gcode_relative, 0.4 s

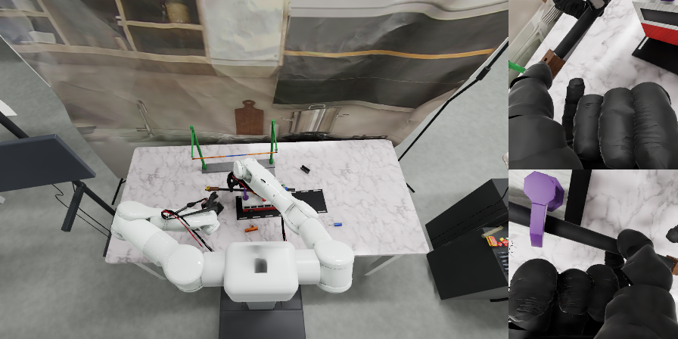R 468 146 137, -53 55 -64, -72 10 69, 10, tips 10 -152 192, -3 -157 182, -12 -132 120, 20 -127 119, 24 -145 107. L 439 217 134, 100 -8 4, 4 -1 -100, 26, tips -13 140 208, -6 167 193, -15 134 118, 3 130 110, 11 131 104. Camera -185 2 1382, 52 1 -85, -2 -100 -2

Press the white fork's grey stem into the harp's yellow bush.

T1 G91 G1 X0.0 Y0.0 Z0.0 A0.0 B0.0 C0.0 S0.0
T2 G91 G1 X0.4 Y-0.4 Z0.7 A0.0 B0.0 C0.0 S28.0
